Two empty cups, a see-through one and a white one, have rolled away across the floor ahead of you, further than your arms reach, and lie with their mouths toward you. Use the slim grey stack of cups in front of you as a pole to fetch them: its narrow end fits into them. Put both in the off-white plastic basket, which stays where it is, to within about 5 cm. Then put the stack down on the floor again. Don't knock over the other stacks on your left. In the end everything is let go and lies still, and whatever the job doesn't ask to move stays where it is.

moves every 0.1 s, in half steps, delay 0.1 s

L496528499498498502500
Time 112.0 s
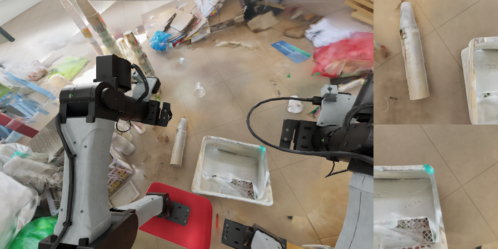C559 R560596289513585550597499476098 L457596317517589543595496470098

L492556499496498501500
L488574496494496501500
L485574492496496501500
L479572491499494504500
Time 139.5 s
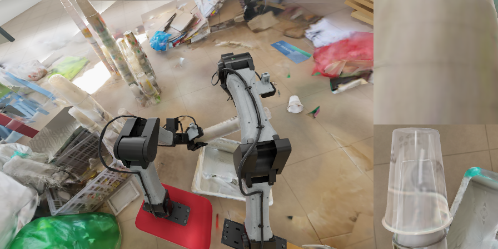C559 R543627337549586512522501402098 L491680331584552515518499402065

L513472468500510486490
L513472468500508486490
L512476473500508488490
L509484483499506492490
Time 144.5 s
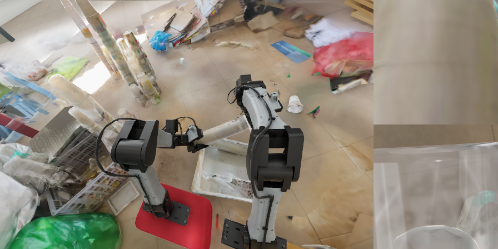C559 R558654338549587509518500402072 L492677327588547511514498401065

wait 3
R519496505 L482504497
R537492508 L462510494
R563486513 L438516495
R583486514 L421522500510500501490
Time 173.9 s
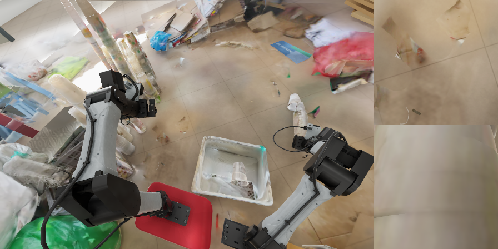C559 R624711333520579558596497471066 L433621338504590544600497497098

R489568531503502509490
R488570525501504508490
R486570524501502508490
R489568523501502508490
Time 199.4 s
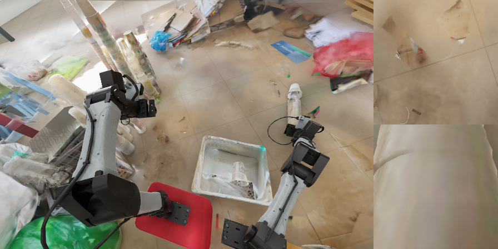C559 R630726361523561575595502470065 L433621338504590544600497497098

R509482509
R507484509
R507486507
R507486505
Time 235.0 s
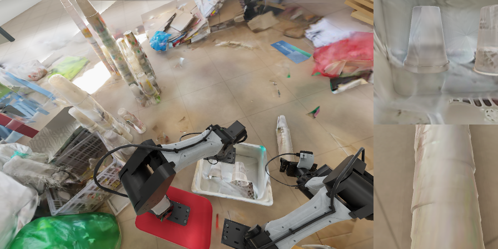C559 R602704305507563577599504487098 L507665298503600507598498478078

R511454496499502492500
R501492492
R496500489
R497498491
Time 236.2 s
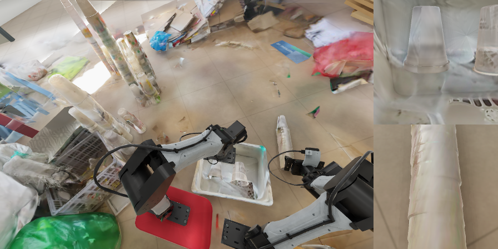C559 R603698305510563577599500487098 L507665298503600507598498478078

hold
hold
hold
hold
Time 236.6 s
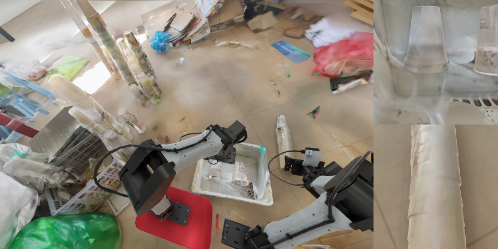C559 R603698305510563577599500486098 L507665298503600507598498478078

hold
hold
hold
hold
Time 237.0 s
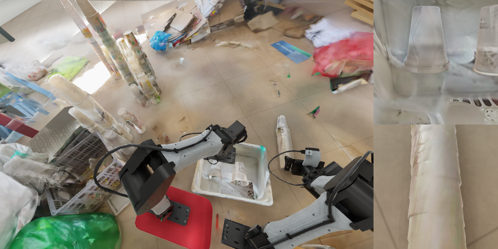C559 R603698305510563577599500486098 L507665298503600507598498478078

hold
hold
hold
hold
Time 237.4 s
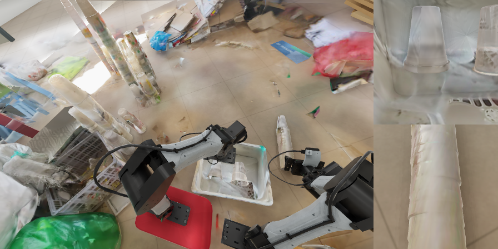C559 R603698305510563577599500486098 L507665298503600507598498478078

done
